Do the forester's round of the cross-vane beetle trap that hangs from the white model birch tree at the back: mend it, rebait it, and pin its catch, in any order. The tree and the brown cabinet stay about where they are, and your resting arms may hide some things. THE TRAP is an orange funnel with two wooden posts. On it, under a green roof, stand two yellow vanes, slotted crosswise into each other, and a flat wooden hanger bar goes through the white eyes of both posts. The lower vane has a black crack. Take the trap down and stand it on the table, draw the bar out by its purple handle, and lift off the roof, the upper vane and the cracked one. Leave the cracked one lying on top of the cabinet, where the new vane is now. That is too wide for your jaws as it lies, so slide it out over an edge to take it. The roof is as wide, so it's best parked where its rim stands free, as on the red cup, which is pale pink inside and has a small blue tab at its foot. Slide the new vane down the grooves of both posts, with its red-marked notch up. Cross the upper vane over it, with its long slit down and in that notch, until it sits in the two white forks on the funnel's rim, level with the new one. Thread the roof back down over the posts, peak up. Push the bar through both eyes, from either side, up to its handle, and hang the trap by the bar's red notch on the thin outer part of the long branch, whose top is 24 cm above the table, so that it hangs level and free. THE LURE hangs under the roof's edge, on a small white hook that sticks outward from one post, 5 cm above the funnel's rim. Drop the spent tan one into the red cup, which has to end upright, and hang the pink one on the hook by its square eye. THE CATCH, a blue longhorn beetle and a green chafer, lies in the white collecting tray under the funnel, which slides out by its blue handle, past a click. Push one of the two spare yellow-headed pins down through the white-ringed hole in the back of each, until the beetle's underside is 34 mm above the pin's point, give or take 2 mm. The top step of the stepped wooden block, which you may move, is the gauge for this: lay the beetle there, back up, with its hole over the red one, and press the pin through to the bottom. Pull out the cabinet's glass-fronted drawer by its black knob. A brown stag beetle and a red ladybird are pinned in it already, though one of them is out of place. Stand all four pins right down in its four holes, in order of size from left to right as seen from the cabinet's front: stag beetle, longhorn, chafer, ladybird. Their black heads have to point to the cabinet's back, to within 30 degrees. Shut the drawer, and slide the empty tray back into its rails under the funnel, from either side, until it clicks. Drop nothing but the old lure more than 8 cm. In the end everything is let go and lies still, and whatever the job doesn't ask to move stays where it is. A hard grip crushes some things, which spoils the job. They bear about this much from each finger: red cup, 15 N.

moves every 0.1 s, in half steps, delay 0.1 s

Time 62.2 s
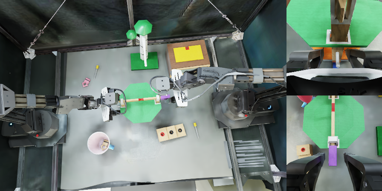C573 R517708311451587494510499401037 L475731307579561507491501600043

R500502496 L501500492
R502502496 L501500492
R502502496 L501500492
L501500492
R502500496 L501500492
R502500496 L501500492
R502500496 L501498492
L501500494
R502500496 L499500494
R502500496 L499500494
R502502496 L499500494
R502502496 L499500494
R502502496 L499500494
L499500494
L499500494
L499500494
L499502494
L499502494
L499500494
L499500494
L499500494
R500500500500500500462 L500500496500500500460
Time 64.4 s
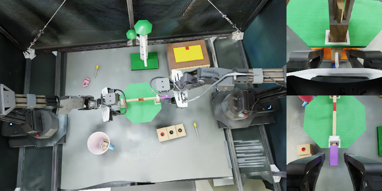C573 R517708310451587494511499401037 L475731307579561506491501600043

R500500500500500500462 L500500496500502500460
R502500500500500500477 L500500496500502500470
R500500500500500500485 L498502498500500500481
R500500500500500500485 L498502498500500500481
R500498502500500500485 L498502500500500500481
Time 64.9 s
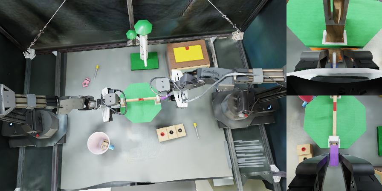C573 R517708310451587494511499401015 L476731307580560506492501600020

hold
L498504500
R514498503502500500490
R531500505
R551500506
R563500509502500500490
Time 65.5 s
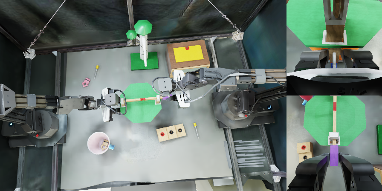C573 R521708310452587494511500401015 L476731307580560506492501600020

R569498510 L496502500
R573498512 L496504500
R575500512
R575502512
R575502510 L496504502
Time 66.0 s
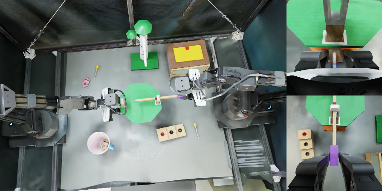C573 R536708312451587495512501401015 L476731307580560506492501600020

R573502510
R573502510
R573504510
R573504508
R573506508 L496502502
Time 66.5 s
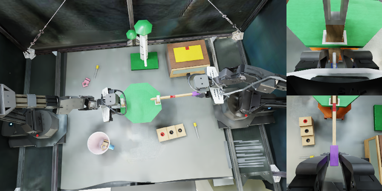C573 R553707314451587495512502401015 L476731306580560506492501600020

R573508506498500498490 L496502502
R570508502 L496502502
R551514484496486496490
R531520465496474496490 L496502502
R499542462496464498490
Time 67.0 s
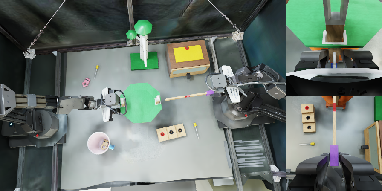C573 R567709314451587494518503402015 L476731307580560506493501600020

R475560468494464499490
R472552478494474499490 L496502502
R471556488494482499490
R467566495496486498490 L496502502
R461576495496488496490
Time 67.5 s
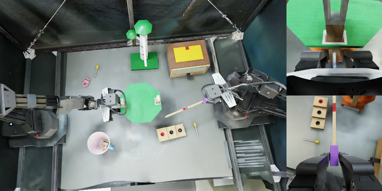C573 R562721309454587482540503408015 L476731307580560506492501600020

R474552496496492496490
R471550494496496496490
R463558495496498498490
R459564492498496498490
R455560492496500498490
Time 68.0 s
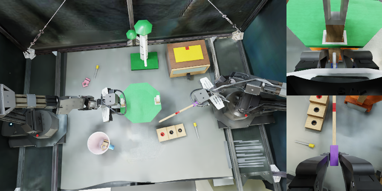C573 R554733309455587479545502411015 L475731307580560506492501600020

R453552490
R459542492
R469538493
R475532494498504500490
R482524496
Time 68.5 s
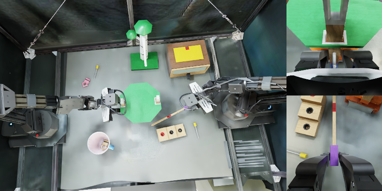C573 R546743307455587478545500411015 L475731307580560506492501600020

R490522497
R498524496
R500524498
R502518498
R504518498
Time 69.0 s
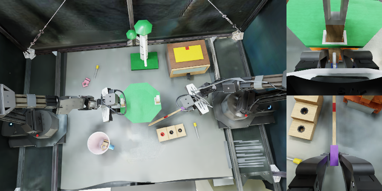C573 R544746307454586479544501410016 L475731307580560506492501600020

R506520495
R506520495
R506518497
R506512497
R506508497
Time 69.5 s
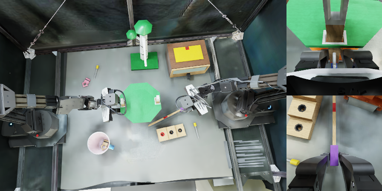C573 R544749307454586479544501410016 L475731307580560506492501600020

R504506498
R506506497
R506504497
R506506497
R506504497
R506504497
R506504497
R506506497
R506504497
R504504498
R504504498
R506504497
R506504497
R506504497
R504504498
R504504498
R504504498
